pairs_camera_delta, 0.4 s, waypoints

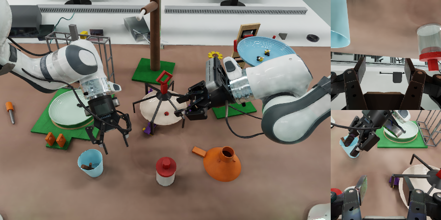R 44 -10 678, -82 27 50, 14 -76 64, 52. L -156 123 688, 32 95 1, 91 -31 29, 60. Camera 728, 3 -65 -76

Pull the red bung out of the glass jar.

L: position x=+82 y=+6 z=+27 rotation rx=-5.4 ry=-10.0 rz=-17.3 grip=+21
